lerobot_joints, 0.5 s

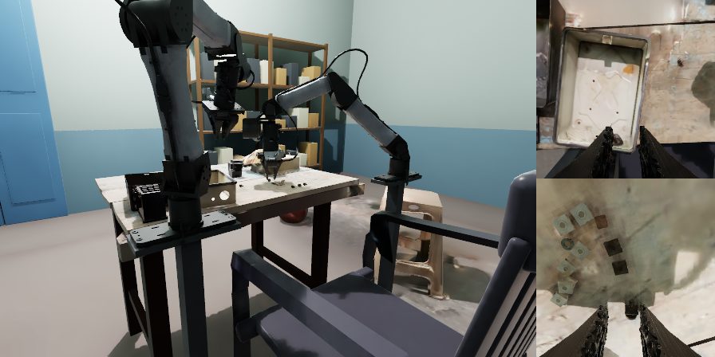R joints 53 140 117 -68 0 -100, 281 -26 19, 0 -2 -100, 46 89 -1, 26. L joints -53 77 70 -69 -16 -47, 203 215 185, 36 -1 -93, -6 -100 -1, 22. Camera -519 575 245, 78 -58 -23, -59 -81 0
{"right_j1.pos": 52.9, "right_j2.pos": 139.6, "right_j3.pos": 117.1, "right_j4.pos": -68.0, "right_j5.pos": 0.3, "right_j6.pos": -100.0, "right_grip.pos": 28, "left_j1.pos": -52.6, "left_j2.pos": 77.3, "left_j3.pos": 69.8, "left_j4.pos": -68.6, "left_j5.pos": -16.3, "left_j6.pos": -47.3, "left_grip.pos": 23}

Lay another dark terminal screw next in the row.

{"right_j1.pos": 53.2, "right_j2.pos": 139.9, "right_j3.pos": 116.8, "right_j4.pos": -66.4, "right_j5.pos": 0.5, "right_j6.pos": -99.8, "right_grip.pos": 28, "left_j1.pos": -52.6, "left_j2.pos": 77.3, "left_j3.pos": 69.8, "left_j4.pos": -68.6, "left_j5.pos": -16.3, "left_j6.pos": -47.3, "left_grip.pos": 22}
